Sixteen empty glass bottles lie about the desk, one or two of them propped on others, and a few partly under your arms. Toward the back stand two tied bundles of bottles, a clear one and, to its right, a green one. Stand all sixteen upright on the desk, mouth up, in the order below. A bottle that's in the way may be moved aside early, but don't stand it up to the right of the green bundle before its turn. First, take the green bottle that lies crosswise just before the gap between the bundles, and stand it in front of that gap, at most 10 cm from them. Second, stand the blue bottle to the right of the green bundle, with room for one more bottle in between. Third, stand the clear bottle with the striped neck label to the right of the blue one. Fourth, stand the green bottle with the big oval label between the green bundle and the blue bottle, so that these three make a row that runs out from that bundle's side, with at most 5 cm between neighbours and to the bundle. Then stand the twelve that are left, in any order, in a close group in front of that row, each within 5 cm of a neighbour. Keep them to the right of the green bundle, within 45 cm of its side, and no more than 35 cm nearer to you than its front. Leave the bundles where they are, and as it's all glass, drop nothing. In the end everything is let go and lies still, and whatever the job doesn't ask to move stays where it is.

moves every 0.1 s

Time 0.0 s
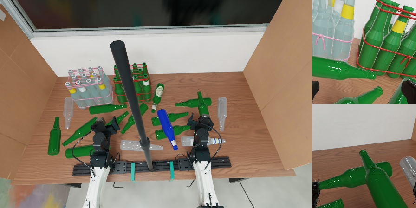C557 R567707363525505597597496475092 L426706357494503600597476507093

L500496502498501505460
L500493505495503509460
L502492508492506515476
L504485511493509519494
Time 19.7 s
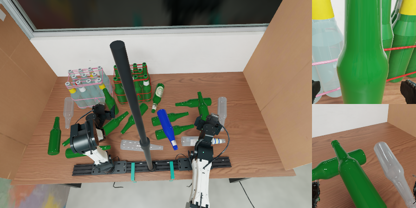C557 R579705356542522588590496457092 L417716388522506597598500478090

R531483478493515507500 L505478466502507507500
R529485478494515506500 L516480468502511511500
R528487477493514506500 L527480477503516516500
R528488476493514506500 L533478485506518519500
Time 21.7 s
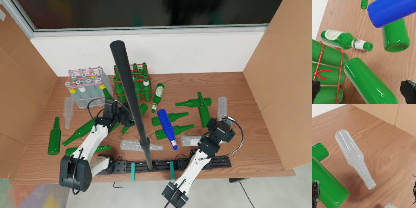C557 R594701343562541567574496433092 L466703369569556546511555417090

L527493499506517520500
L528494498506517520500
L528493497506517520500
L527494497506517519500
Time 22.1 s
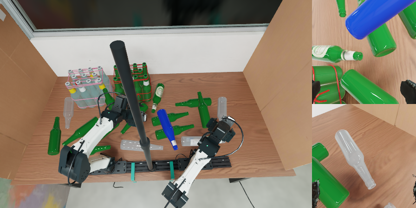C557 R594701343562541567574496433092 L476701366564569533483555418090

L527494497506517519500
L528495497506518519500
L528495497506518519500
L528496497506518519500
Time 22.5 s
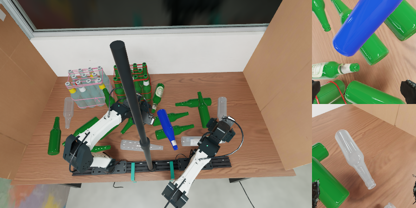C557 R594701343562541567574496433092 L486700364555581521456550425090

L528496496506518519500
L528497495506518519500
L528497495506518518500
L528497495506518518500
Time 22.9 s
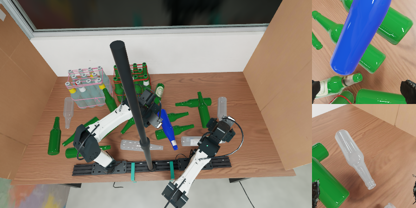C557 R594701343562541567574496433092 L496698360541590512432539438090

L528498495506518518500
L527499496506517517500
L519500499505512512500
L515502499504511512500
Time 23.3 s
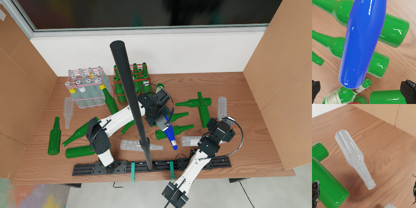C557 R594701343562541567574496433092 L505698358528596509417528451090

L513503498503511512500
L515504498503511512500
L511504499503508508500
L509503500503507507500
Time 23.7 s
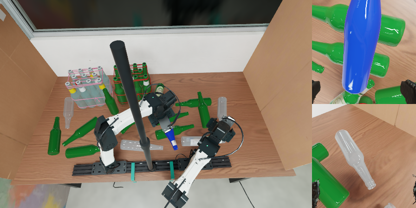C557 R594701343562541567574496433092 L509699356518598508411520460090

L508502500502507508500
L510504499502507508500
L511506498502507508500
L510505498502507508500
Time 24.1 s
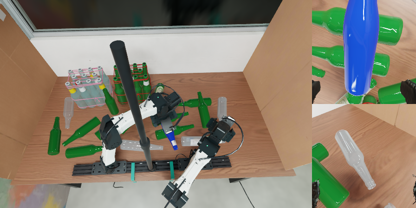C557 R594701343562541567574496433092 L512699355512599508407514466090

L508504499502506507500
L506503501502504505500
L504503501501503503500
L503502501501502502500
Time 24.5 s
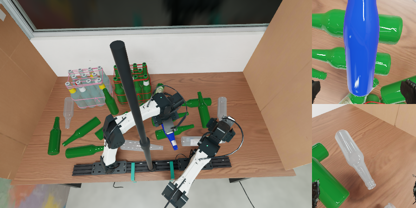C557 R594701343562541567574496433092 L513699355509599508405511469090

L503503501
L503503501
L503503501
L502503500
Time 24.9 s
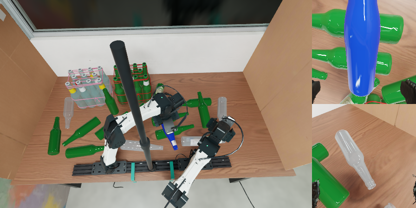C557 R594701343562541567574496433092 L514699355508599509405511470090

hold
hold
hold
hold
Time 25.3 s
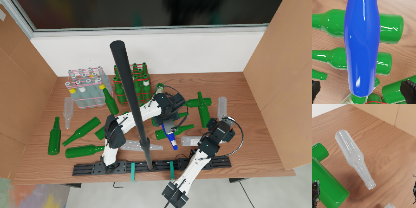C557 R594701343562541567574496433092 L514700355507599509405510471090

L499515499500500502500
L497530498500500503500
L495530497500500504500
L494533498500500504500
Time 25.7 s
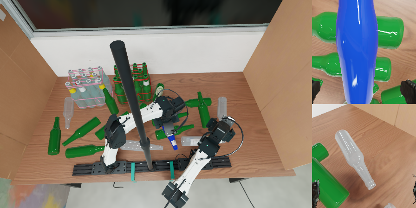C557 R594701343562541567574496433092 L514707355505599509404507471090

L499536501
L497530500
L494529500499499504500
L496530502499499503500
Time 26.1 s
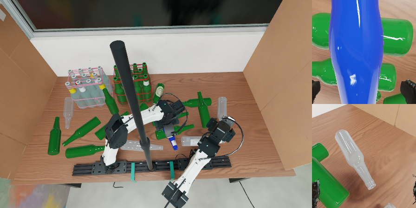C557 R594701343562541567574496433092 L515715356505599510404507471090

L495533503498499504500
L493529501498499504500
L494524502
L495520503
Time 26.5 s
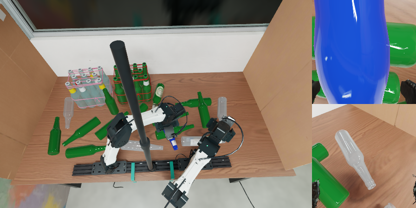C557 R594701343562541567574496433092 L515722357503600509404506472090

L494519504500499501500
L493518504
L495514504500499500500
L498511504
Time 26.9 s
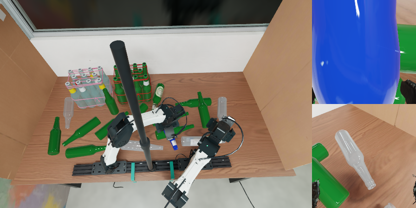C557 R594701343562541567574496433092 L516725357504599511404507472090

L499509503500499499500
L500508503
L499507502
L497507501
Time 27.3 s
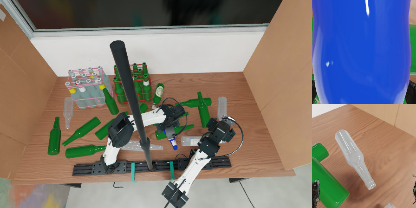C557 R594701343562541567574496433092 L517725358505599511404508472090

L497506501
L497505501
L497505501
L497505501
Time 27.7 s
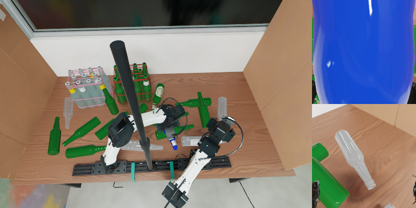C557 R594701343562541567574496433092 L517726358505599511404508472090

L496504500
L497503501
L498502501
hold
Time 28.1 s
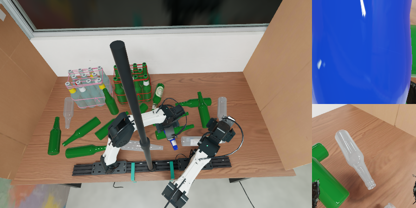C557 R594701343562541567574496433092 L516727358505599511404508472090

hold
hold
hold
L500501500500500499460
L500501500500500499460
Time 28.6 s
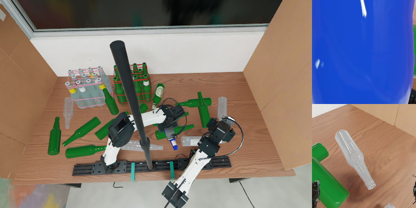C557 R594701343562541567574496433092 L516727358505599511404508472066

L499500499500500500460
L499499499500500500460
L500499499500500500460
L499500499500500500460
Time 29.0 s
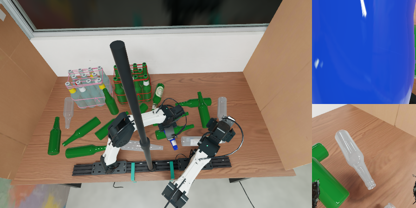C557 R594701343562541567574496433092 L516727358505599511404508472061

L502491500501500498490
L504483501501500497490
L506473500502501496490
L508462500503501494490
L510449498504501492490
L513437498506502490490
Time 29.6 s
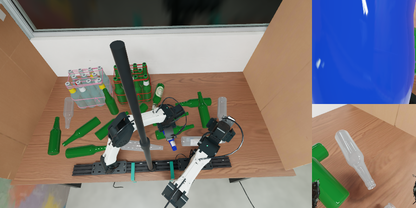C557 R594701343562541567574496433092 L515726357502600508404504472061

L513429506506497485490
L512424514506493482490
L512440515505492483490
L509457515504492486490
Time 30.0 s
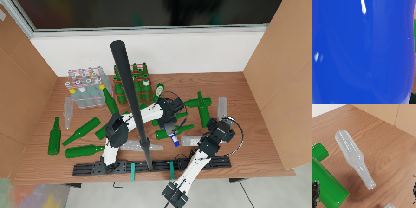C557 R594701343562541567574496433092 L515714359509599509406511467061

L507471510502493489490
L508475508501494490490
L508477509501494490490
L509478510502495490490
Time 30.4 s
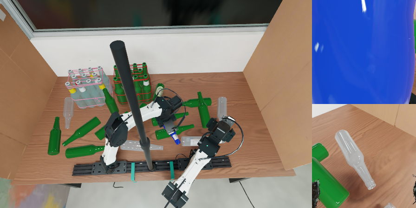C557 R594701343562541567574496433092 L515714360511599506409513461061

L509478508503496491490
L509479506503498493490
L508479504503499494490
L508479505504499494490
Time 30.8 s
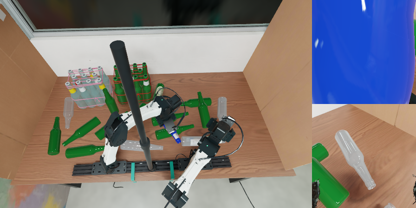C557 R594701343562541567574496433092 L515714361513599506410514459061

L508479505504499494490
L508479505504499494490
L508479505504499494490
L506482504503500495490
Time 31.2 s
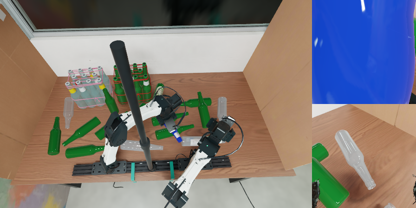C557 R594701343562541567574496433092 L516712362515599507411517458061

L503487502502500497490
L501490501502500497490
L500492500
L499495499
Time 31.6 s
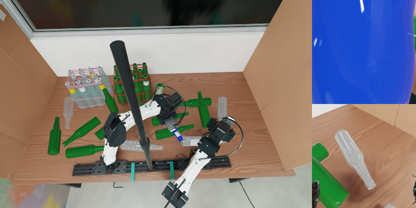C557 R594701343562541567574496433092 L517708362518598509411520459061

hold
L499503500
L498505499
L498505499
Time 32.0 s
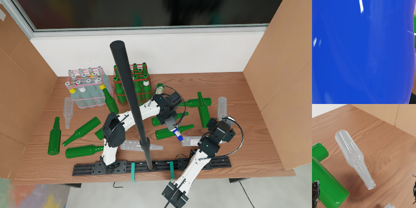C557 R594701343562541567574496433092 L517707362519598510411522459061

L498505499
L498505499
L498503499
L499502500
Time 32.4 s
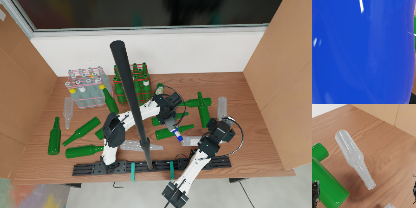C557 R594701343562541567574496433092 L517708362519598510411521459061

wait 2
L502500507499496496490
L504498515498491491490
L506497522496487487490
L507496524495484485490
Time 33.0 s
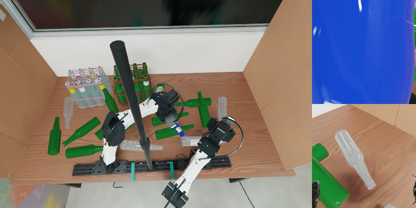C557 R594701343562541567574496433092 L517708369527595512418530450061

L509496524493484483490
L510498522492484483490
L510498522492484482490
L511499522491484482490
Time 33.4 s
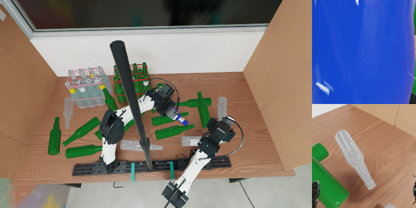C557 R594701343562541567574496433092 L519707377541590515433541438061

L511499521491484482490
L511499522490484482490
L511501522490484482490
L512502523489485482490
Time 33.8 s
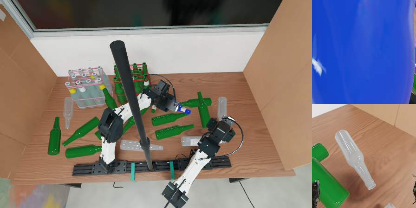C557 R594701343562541567574496433092 L520704388558579522459552425061

L512505524489485482490
L512508525488485482490
L511513525487485483490
L511515525486485483490
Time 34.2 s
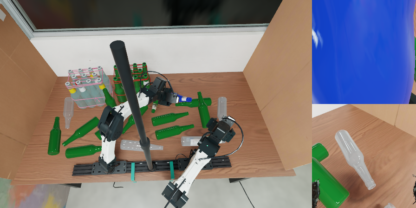C557 R594701343562541567574496433092 L522701397569566530484555418061

L511514525487486482490
L510513526487486482490
L510513526486486482490
L510513527486486482490
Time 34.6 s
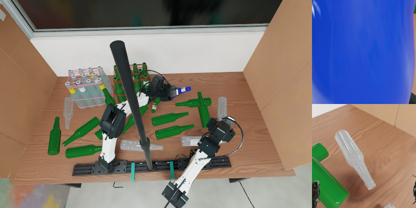C557 R594701343562541567574496433092 L524701407576552539509551414061

L509514527487486482490
L509513528487486482490
L508514528487486481490
L508514530488485481490
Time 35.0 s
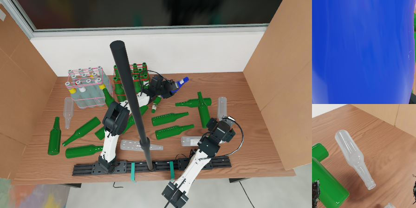C557 R594701343562541567574496433092 L526701414579539546529542414061

L507513531488485481490
L506512532489484481490
L505510534490484480490
L505506536491483480490
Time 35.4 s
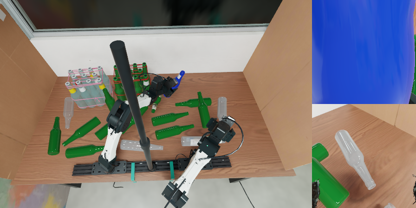C557 R594701343562541567574496433092 L528704422579527555548527417061

L505506537492483479490
L505505537494483478490
L505511532495485481490
L504517526495488484490
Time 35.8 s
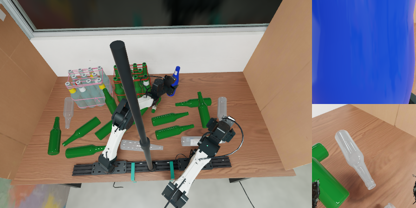C557 R594701343562541567574496433092 L529709430574514566565509425061

L504518521496490488490
L505513516498493491490
L505508512500495494490
L505503510502496495490
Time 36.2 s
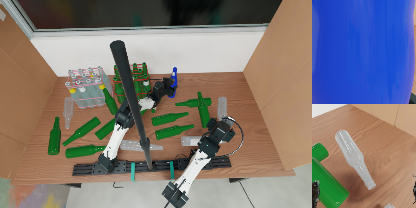C557 R594701343562541567574496433092 L529716433571512570570501429061

L505501509503497496490
L505504508502498497490
L505507507502498498490
L505508507502498499490
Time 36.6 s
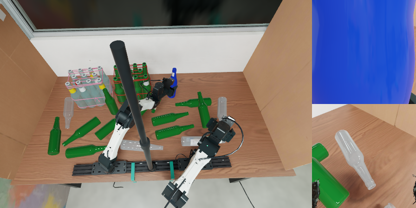C557 R594701343562541567574496433092 L529718433570511570571499429061

L505507507503498499490
L505504507503498499490
L505502506503499499490
L505500506503499499490
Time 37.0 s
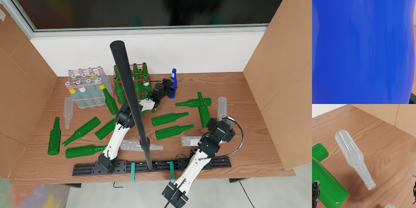C557 R594701343562541567574496433092 L529719434570511570571500430061

L505499506503499499490
L505499506503499499490
L505499506503499499490
L504499504
L503499502
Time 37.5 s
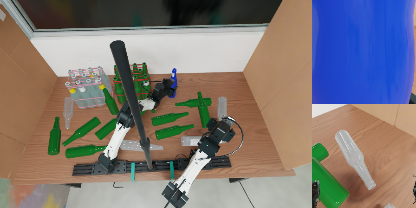C557 R594701343562541567574496433092 L529720435570510571571500430061

L502498501
L502497500
L502498499
L502500499
